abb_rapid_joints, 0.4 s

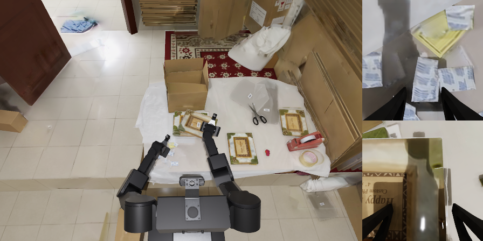R joints -38 -2 15 -59 -5 -36 65, 616 -177 78, 51 -18 -84, -39 -92 -4, 80. L joints 26 -19 -33 80 29 -4 -77, 475 150 13, 24 -14 -96, -50 -87 0, 46. Camera -151 50 1344, 55 -1 -83, -2 -100 0
T_ROB_R: MoveAbsJ [-38.5,-2.2,14.6,-59.0,-4.7,-36.4,64.5], vmax, fine, tool0;
T_ROB_R: g_MoveTo 80.4;
T_ROB_L: MoveAbsJ [26.4,-18.9,-32.7,79.7,28.9,-3.6,-77.2], vmax, fine, tool0;
T_ROB_L: g_MoveTo 45.8;

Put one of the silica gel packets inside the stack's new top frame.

T_ROB_R: MoveAbsJ [-38.5,-2.1,14.7,-58.9,-4.5,-36.4,64.9], vmax, fine, tool0;
T_ROB_R: g_MoveTo 64.6;
T_ROB_L: MoveAbsJ [26.5,-18.8,-32.8,79.2,29.1,-3.7,-77.3], vmax, fine, tool0;
T_ROB_L: g_MoveTo 46.3;
